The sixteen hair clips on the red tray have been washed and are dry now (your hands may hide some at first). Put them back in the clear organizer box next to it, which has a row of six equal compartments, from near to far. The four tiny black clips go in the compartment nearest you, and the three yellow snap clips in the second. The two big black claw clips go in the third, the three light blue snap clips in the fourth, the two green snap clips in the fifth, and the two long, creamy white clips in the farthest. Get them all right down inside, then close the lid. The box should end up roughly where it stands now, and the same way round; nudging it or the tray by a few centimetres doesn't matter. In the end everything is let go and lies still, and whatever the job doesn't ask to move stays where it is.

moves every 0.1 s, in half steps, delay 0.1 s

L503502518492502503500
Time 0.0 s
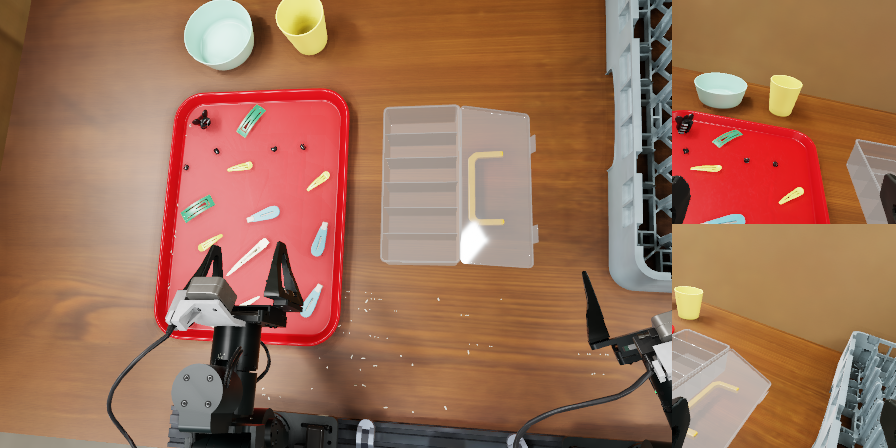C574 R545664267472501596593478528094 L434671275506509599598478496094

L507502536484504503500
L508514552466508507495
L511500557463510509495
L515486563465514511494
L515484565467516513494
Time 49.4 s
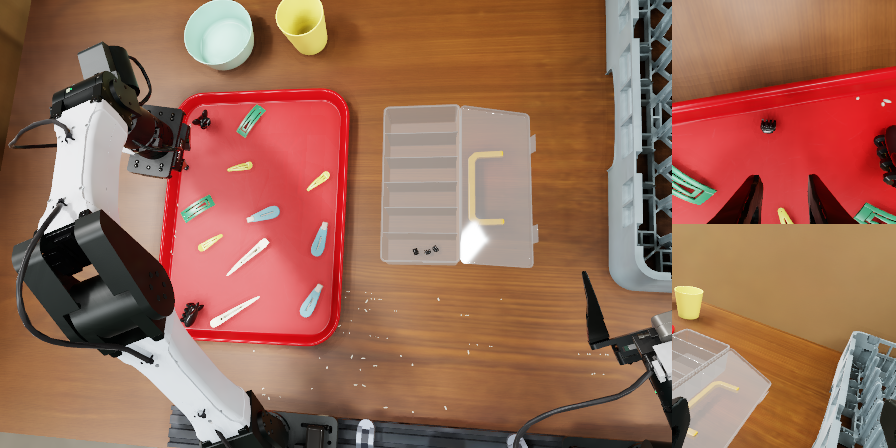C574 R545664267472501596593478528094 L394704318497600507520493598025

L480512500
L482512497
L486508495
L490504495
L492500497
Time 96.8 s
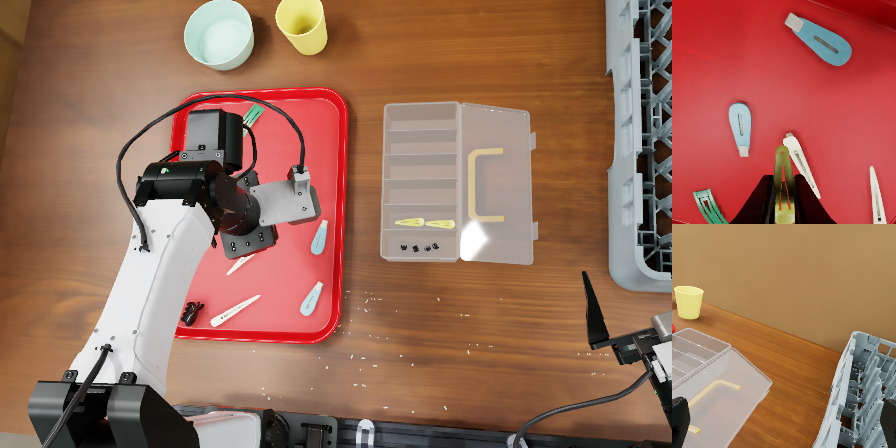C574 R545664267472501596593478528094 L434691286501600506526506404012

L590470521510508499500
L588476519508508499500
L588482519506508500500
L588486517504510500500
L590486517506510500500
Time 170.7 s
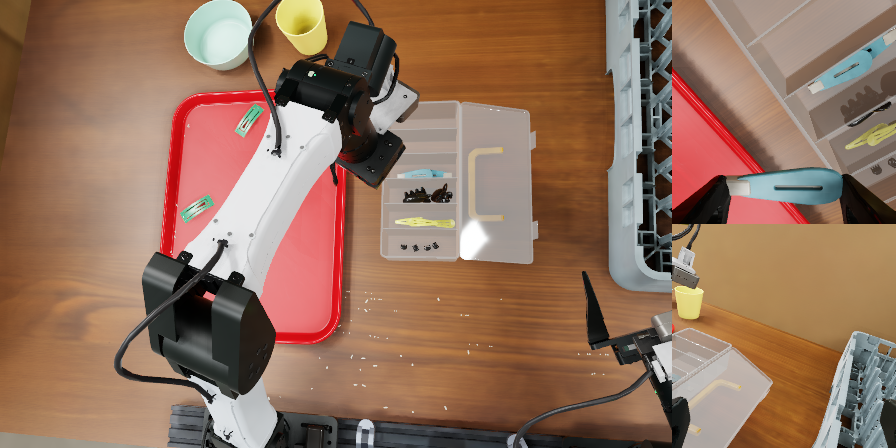C574 R545664267471501596593478528094 L473690307505600506584499446055

L543496511500442496500
L545498509502442496500
L542498505502442496500
L536498503502448496500
L526494504502454496500
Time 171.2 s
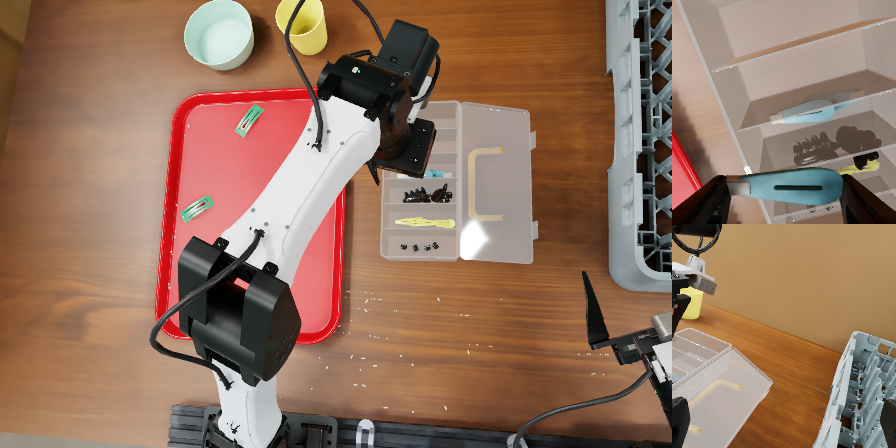C574 R545664267471501596593478528094 L483693307505600505597496475055

L521492508504466498500
L519492511504474498500
L517492509504482500500
L515492509504486500500
L515492509504488500500
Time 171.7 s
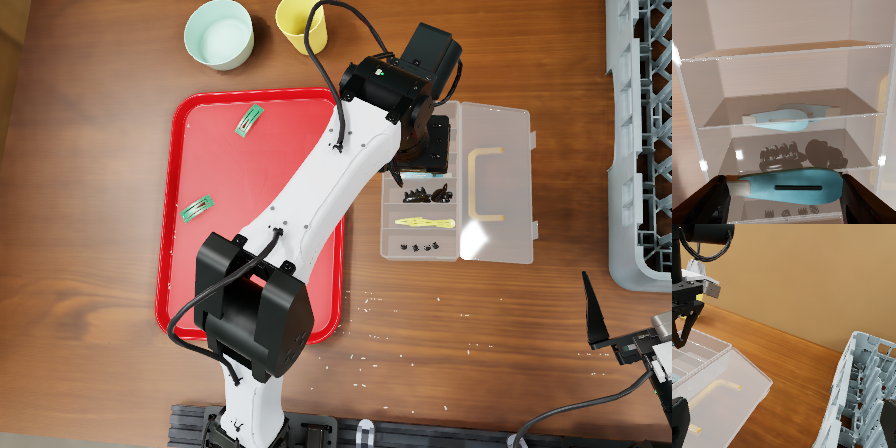C574 R545664267471501596593478528094 L487694307506600505599495490055

L513492509504488500500
L509492507504490500500
L502490506504494502500
L499488508506496502500
L497488508506498502500
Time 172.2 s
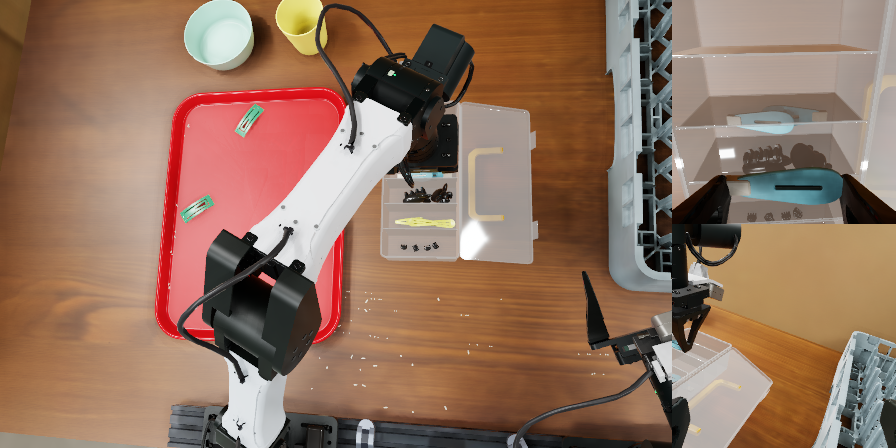C574 R545664267471501596593478528094 L490694307506600505600495494055

L497488508
L497488508
L497488508
L498488506
L500490504
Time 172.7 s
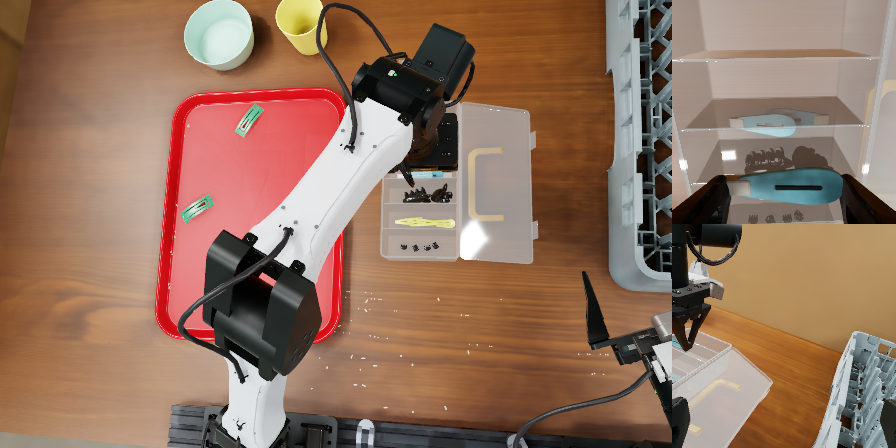C574 R545664267471501596593478528094 L490694307505600507600496495055

L500492502
L500492502
L500492500
L500492500
L500492502
L500494502
L500494500
L500496500
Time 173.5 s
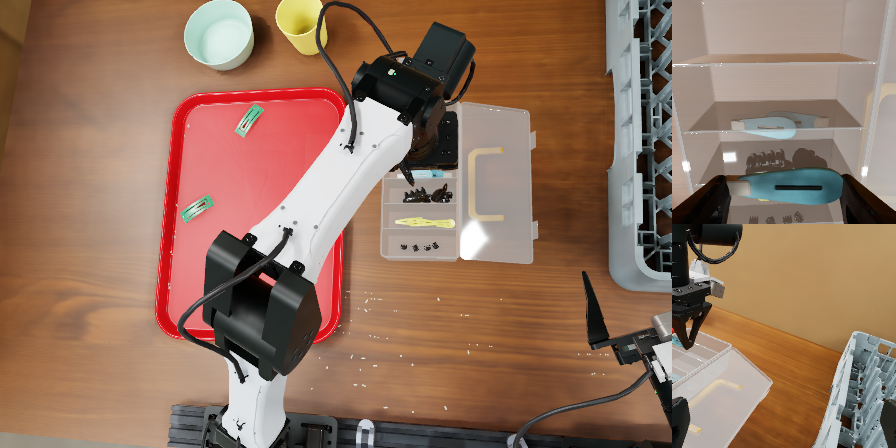C574 R545664267471501596593478528094 L490693308505600508600496495055

L500496500
L500496500
L500496500
L500496500
L500496500
L500496500
L500496500
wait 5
L498510498496500500500
L498520498
L496530496492500503500
L496542494490502505500
L495552492489502507500
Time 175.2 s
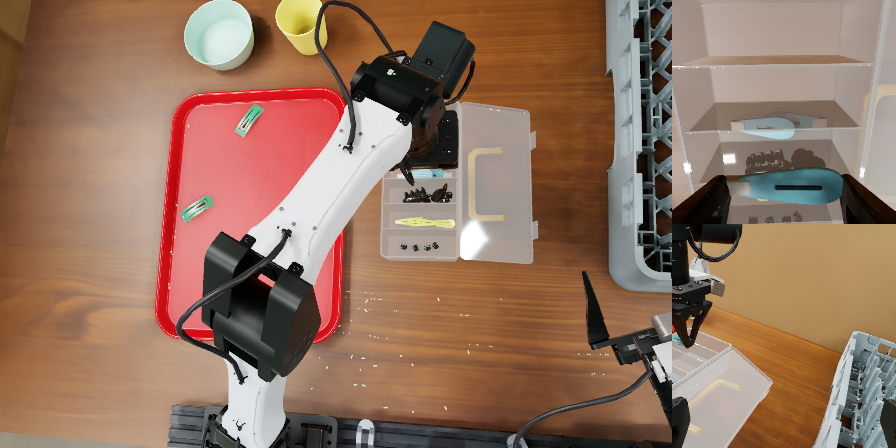C574 R545664267471501596593478528094 L490693308505600508600495495055

L495562492487502507500
L495572490483502509500
L493580490481502510500
L493576490483502509500
L495566492485502507500
L496552494488502505514
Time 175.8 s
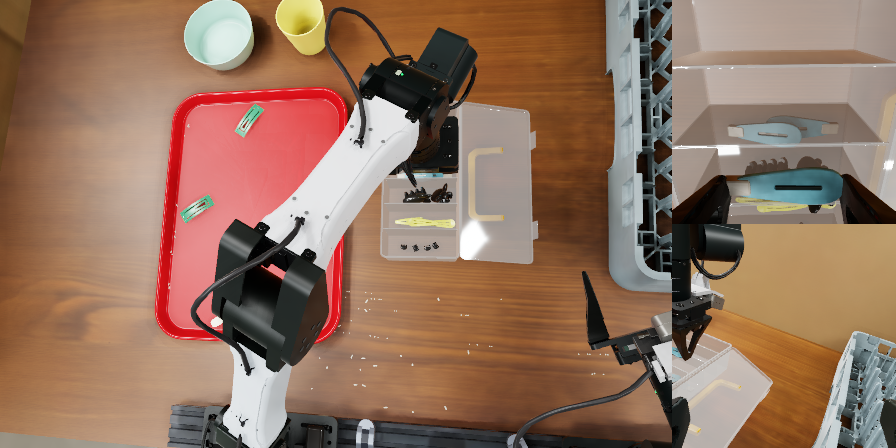C574 R545664267471501596593478528094 L489699308502600504600498495055

L496546494490502505506
L496542494490502505500
L496542494490502505500
L496542494490502505500
L496542494490502505500
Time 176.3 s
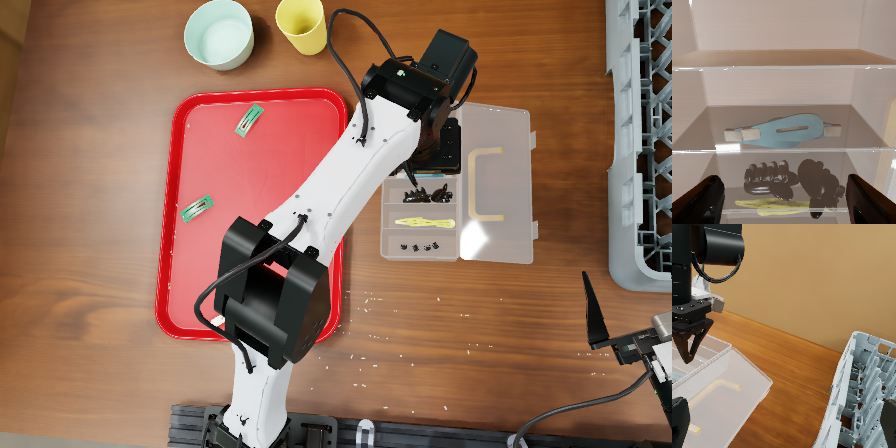C574 R545664267471501596593478528094 L489700307502600503600498495061

L496536494492502505500
L498510498498502500500
L500486502502500498500
L500466502506500496500
L500450504510500493500
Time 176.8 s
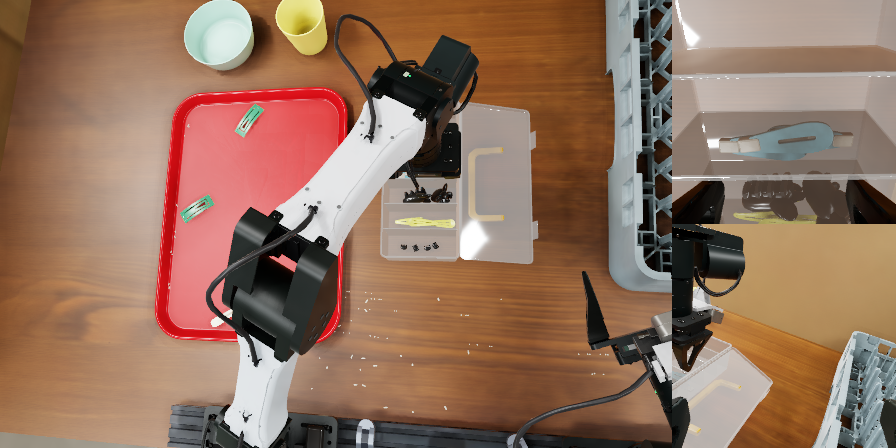C574 R545664267471501596593478528094 L489704307500600500600500494061

L502432506513500491500
L502416506517500489500
L481414512517502491500
L457424515515506493500
L431448519514512497500
L413468519514516499500
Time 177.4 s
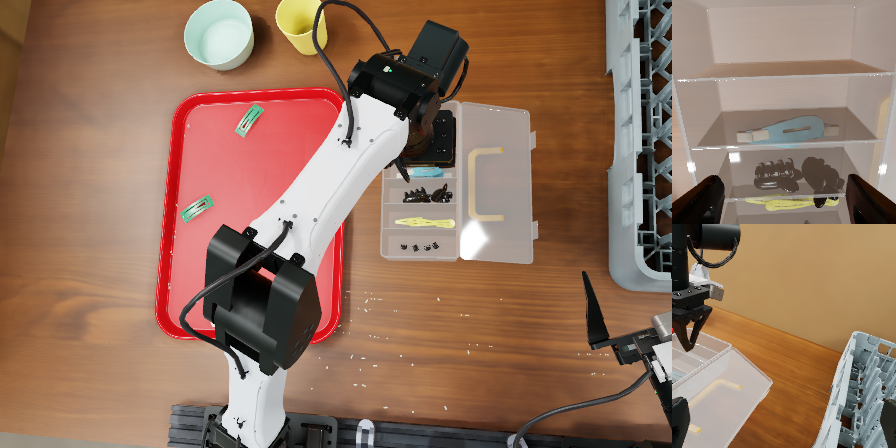C574 R545664267471501596593478528094 L485694311505600509600496493061

L429478512512518501500
L429482510512520503495
L427484512516524501495
L415486515516524503495
L409486513516524503494
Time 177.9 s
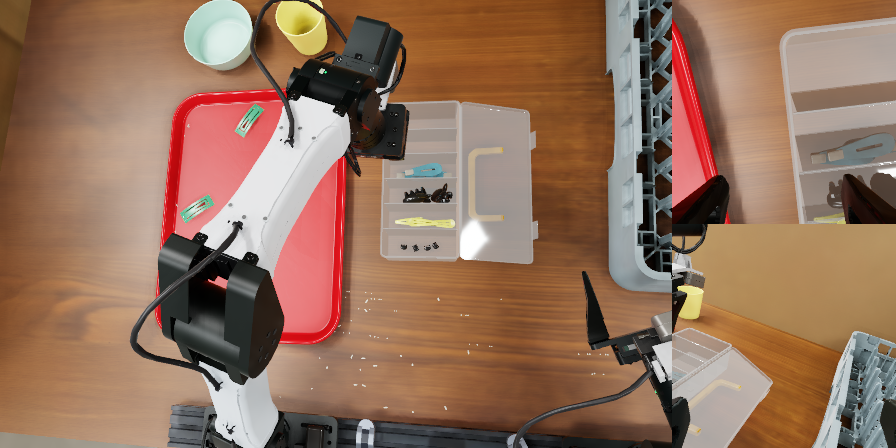C574 R545664267471501596593478528094 L472695316506599515599496484056

L413486515516526501494
L417488511516528501500
L419488512516530499495
L423490510514530499495
L427490510516530497500
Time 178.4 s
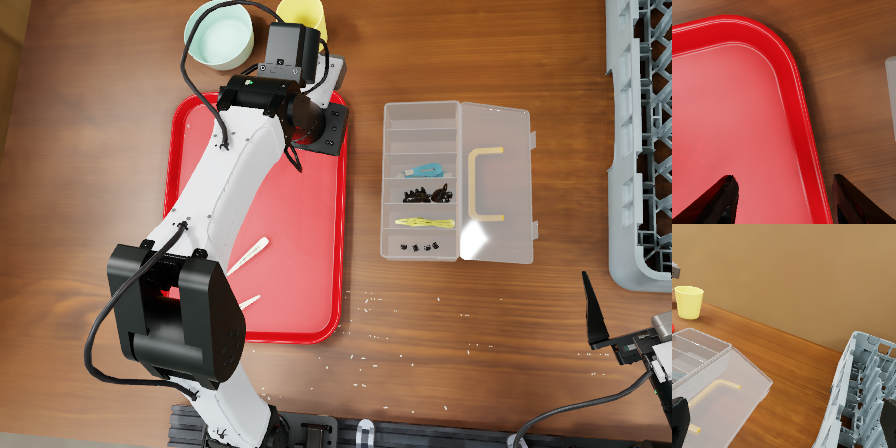C574 R545664267471501596593478528094 L452697322507597525596500472047

L429490510516530495495
L429490510516532495495
L431490511516532495500
L433496511515532493500
L437506511515532493500
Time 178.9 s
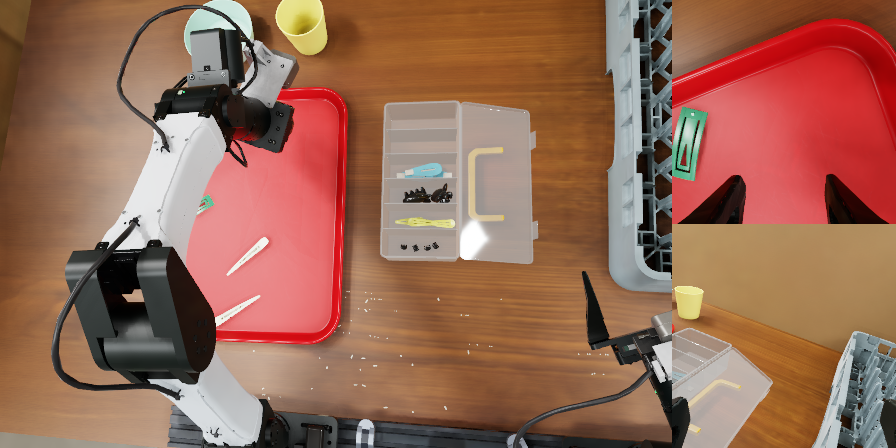C574 R545664267471501596593478528094 L434698328511594533591503459041

L442516509513530491500
L456530503507528491500
L468538501503526492500
L478532502505524492500
L482520505507520491500
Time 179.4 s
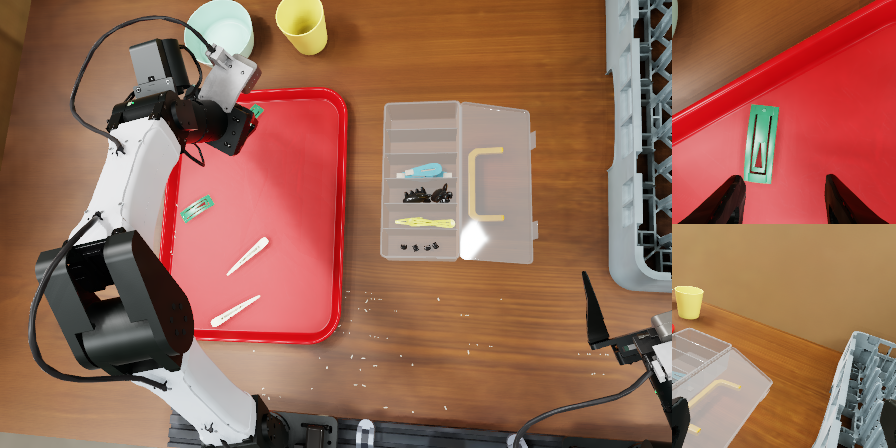C574 R545664267471501596593478528094 L420701331518591538585505448041

L492508505506514494500
L496506504504512494500
L497506508506508494500
L493504511506506494500
L491504509504504494500
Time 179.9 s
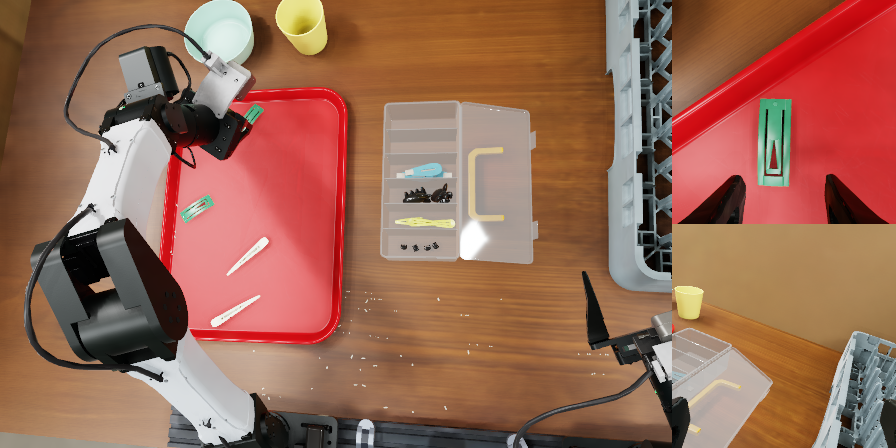C574 R545664267471501596593478528094 L417704331522590538582505442041

L491504509504504494500
L491502509504504494500
L495500508504504496500
L499498508504504496500
L502494506504504496500
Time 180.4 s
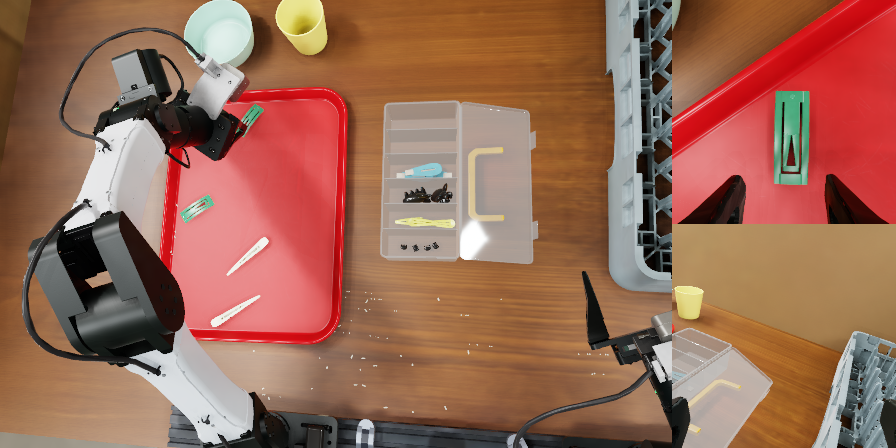C574 R545664267471501596593478528094 L414706332523590538581504442041

L502494506504502496500
L502494506504502494500
L502494506504502494500
L502496504
L504498502
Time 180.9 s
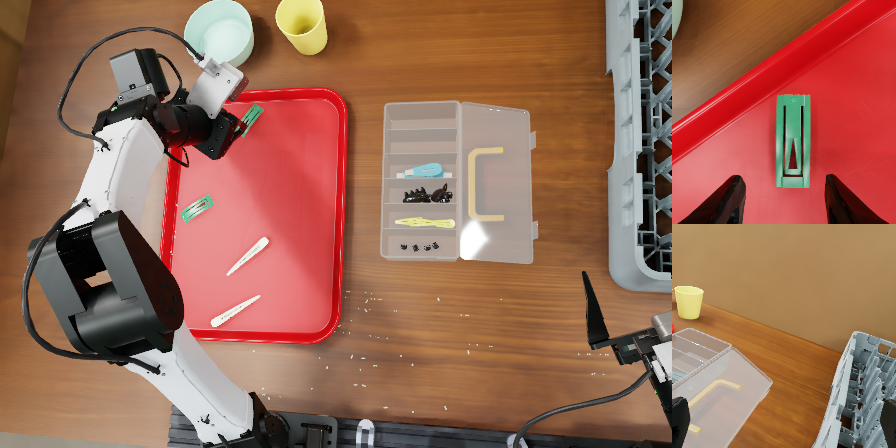C574 R545664267471501596593478528094 L414706333525589539580504441041

hold
hold
hold
hold
hold
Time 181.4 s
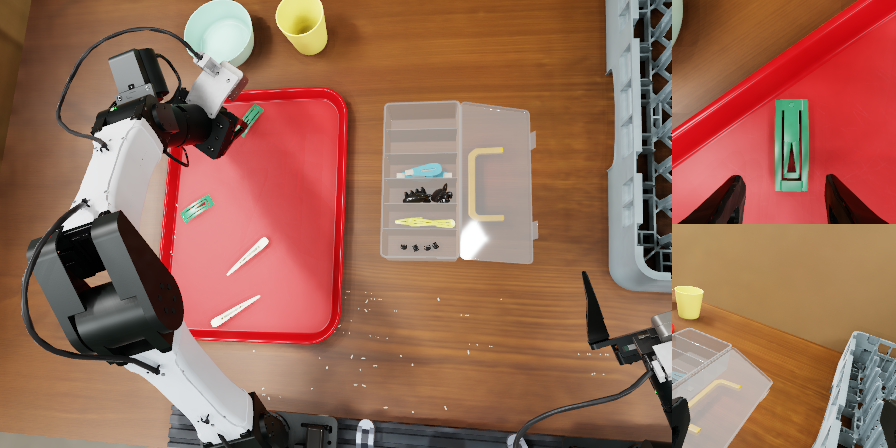C574 R545664267471501596593478528094 L415706333526588540580503440041

L502510500498500500500
L504518502496500500500
L506526504494502500500
L509528507494502500500
L508526505494502500500
L506526502492502501500
L506524500494502500500
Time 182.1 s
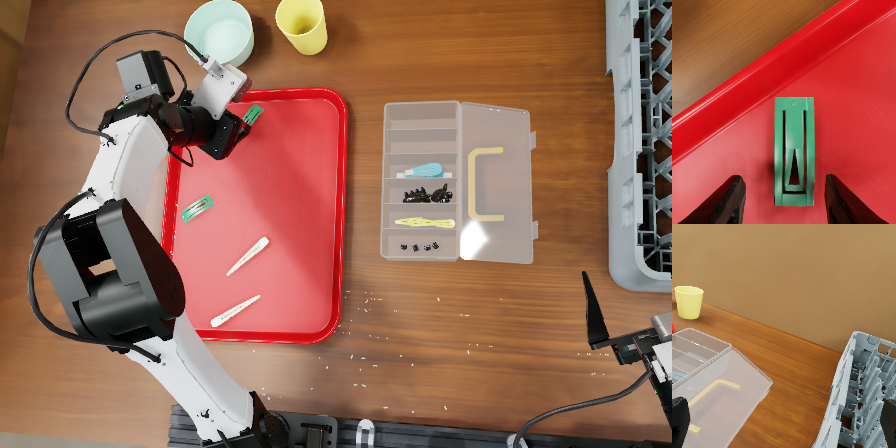C574 R545664267471501596593478528094 L414712334527589536580500440041

L506522498494502502500
L506512498
L506508498
L506508498496502502495
L506508498496502502495
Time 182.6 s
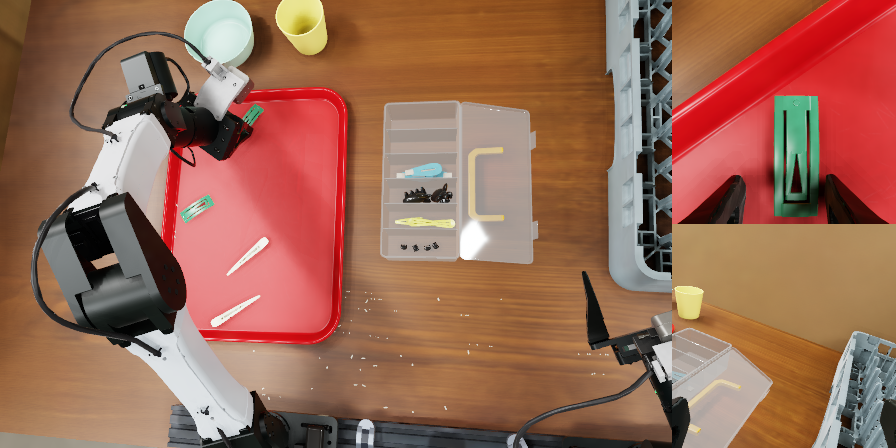C574 R545664267471501596593478528094 L415713334527590535580499440040

L506508498496502502494
L506508496496500502494
L506508496496500502494
L504508496496500502494
L502508496496500502494
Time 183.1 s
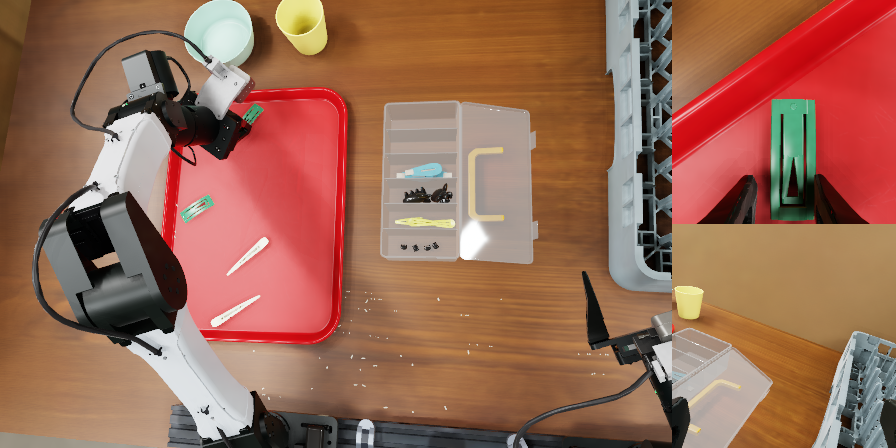C574 R545664267471501596593478528094 L415713334527590535580499440029

L500508496496500502494
L498508496498500502494
L498508496498498502494
L496508496498498502494
L498506496498498500494
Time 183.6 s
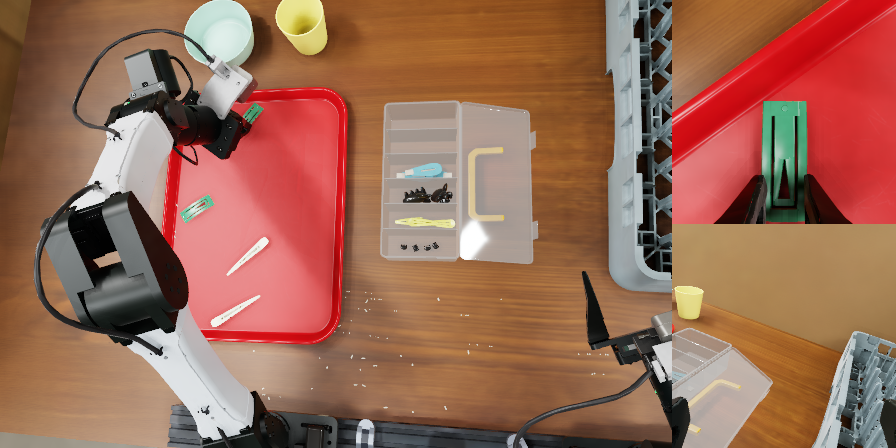C574 R545664267471501596593478528094 L416713334527590534579499439020

L498506496498498500495
L498506496498498500507
L498494498502498502500
L496480498504500502500
L498456500508500501500
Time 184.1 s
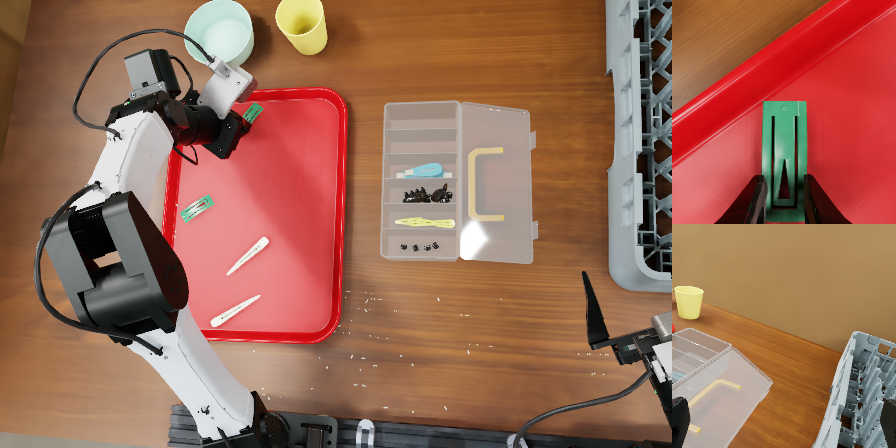C574 R545664267471501596593478528094 L416713334527590535579499439020

L498432500514500503500
L508404497512506505500
L518378497508512505500
L536344503509526507500
L530356526521524506500
